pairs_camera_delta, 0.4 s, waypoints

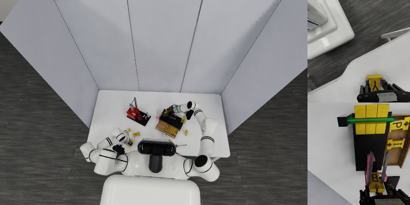R 109 77 1451, -48 17 86, -49 76 -42, 50. L -208 338 1454, 6 38 92, -89 -40 22, 36. Camera 1458, 0 -48 -88

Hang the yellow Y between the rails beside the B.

R: position x=+10 y=-1 z=-28 rotation rx=-4.1 ry=+4.6 rz=+4.8 grip=+1 | L: position x=+2 y=+1 z=+6 rotation rx=+0.2 ry=+0.3 rz=+0.1 grip=+1
